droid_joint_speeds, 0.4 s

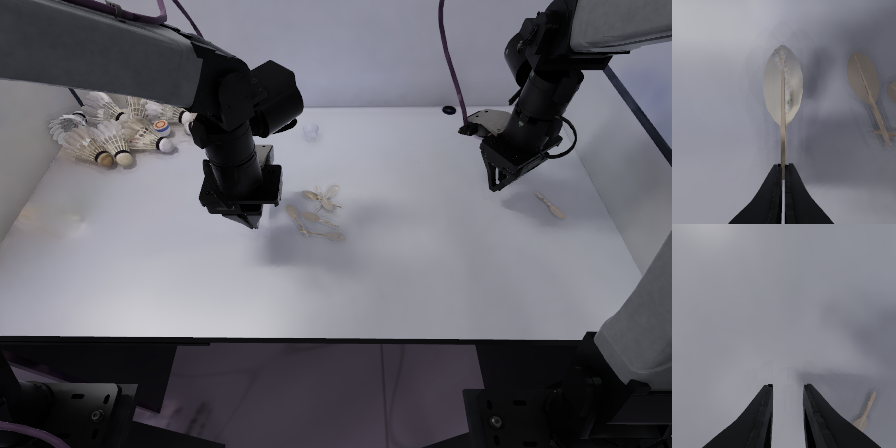R joints 1 111 75 -55 0 -34, 344 -307 48, -2 0 -100, 57 -82 -1, 18. L joints -40 113 76 -55 1 -41, 265 83 44, -2 0 -100, 1 -100 0, 1. Camera -51 -51 495, 57 2 -82, 1 -100 -1

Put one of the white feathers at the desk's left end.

[0.37, -0.02, -0.03, 0.01, 0.01, 0.13, 0.80, 0.39, -0.27, -0.36, 0.09, -0.01, 0.62, 1.00]
